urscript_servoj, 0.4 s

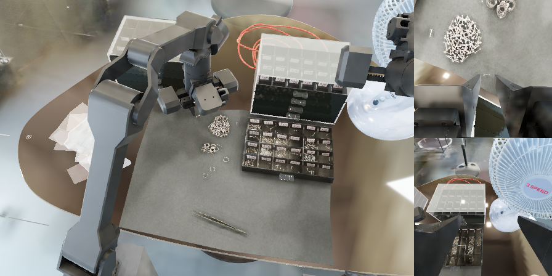R joints 0 70 74 -44 0 0, 356 -232 276, 77 -1 -64, -1 -100 0, 85. L joints -16 129 105 -68 0 130, 411 110 26, -3 1 -100, -56 83 2, 21. Camera -119 -1 702, 55 9 -83, 16 -99 0
servoj([-0.0061, 1.2253, 1.2909, -0.7593, -0.0023, 0.0002]) # right
rq_move(3) # right
servoj([-0.2870, 2.2554, 1.8374, -1.1825, -0.0014, 2.2624]) # left
rq_move(192) # left

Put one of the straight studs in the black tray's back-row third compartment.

servoj([-0.2860, 2.2671, 1.7926, -1.1267, -0.0009, 2.2639]) # left
rq_move(191) # left
